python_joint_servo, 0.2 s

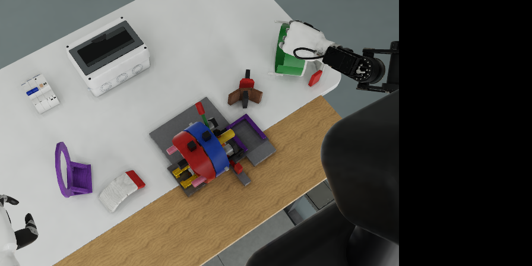R joints 50 -49 2 71 -134 -9 -18, 521 -361 144, 15 -14 -98, 61 79 -2, 16, tips -110 118 150, -123 160 166, -106 114 121, -122 112 104, -143 110 95. L joints -69 80 26 -98 55 41 -11, 417 409 290, 46 -65 -61, 88 24 41, 27, tips 48 113 187, 51 176 197, 52 125 145, 71 130 131, 93 133 126. Camera 27 244 1173, 36 -22 -91, -52 -85 0
right.servo_j([0.877, -0.851, 0.035, 1.245, -2.346, -0.160, -0.312])
right.gripper.move(0.016)
right.move_thumb(-0.110, 0.118, 0.150)
right.move_index(-0.123, 0.160, 0.166)
right.move_middle(-0.106, 0.114, 0.121)
right.move_ring(-0.122, 0.112, 0.104)
right.move_little(-0.143, 0.110, 0.095)
left.servo_j([-1.202, 1.394, 0.458, -1.702, 0.963, 0.710, -0.185])
left.gripper.move(0.027)
left.move_thumb(0.048, 0.113, 0.187)
left.move_index(0.051, 0.176, 0.197)
left.move_middle(0.052, 0.125, 0.145)
left.move_ring(0.071, 0.130, 0.131)
left.move_little(0.093, 0.133, 0.126)

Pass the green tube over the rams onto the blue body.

right.servo_j([0.930, -0.926, 0.051, 1.326, -2.327, -0.126, -0.258])
right.gripper.move(0.000)
left.gripper.move(0.032)
left.move_index(0.051, 0.175, 0.197)
